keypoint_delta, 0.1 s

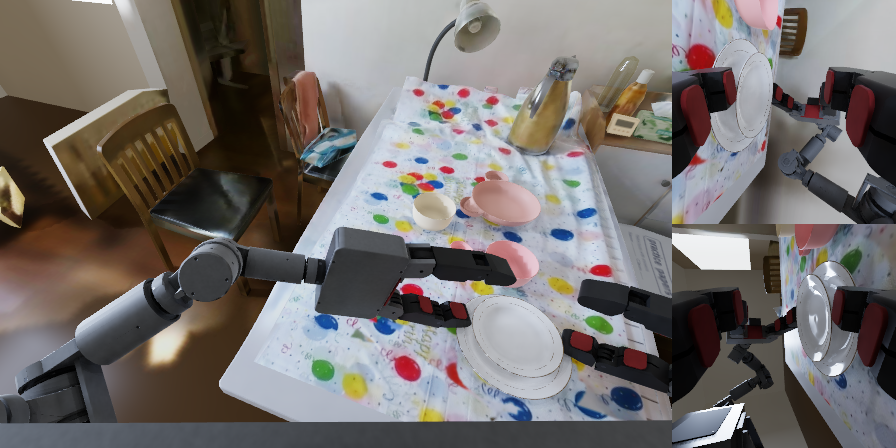R 406 491 264, -78 23 58, 19 97 -13, 106. L 256 492 312, 97 23 0, 23 -97 -2, 106. Base. Head 0 45. Camera 604, 0 71 70, 100 0 0

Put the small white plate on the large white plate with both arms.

R503504498499499500498499498 L496503499500500500500500498 B500500500 E500499
